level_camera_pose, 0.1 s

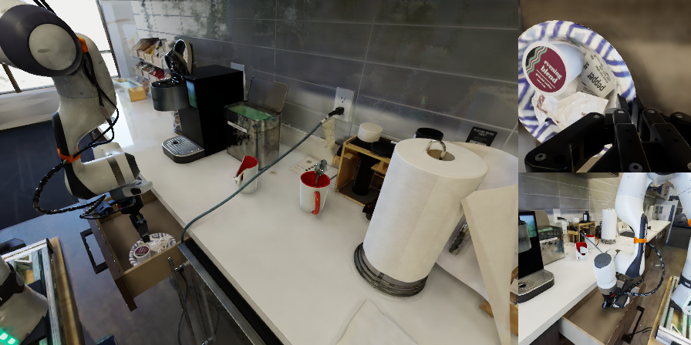R -408 684 618, 23 93 -28, -63 36 69, 10. Camera 749, 0 55 84, 100 0 0
R398671404523593472437536569010

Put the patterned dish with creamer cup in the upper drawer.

R398673406523594475438534570004
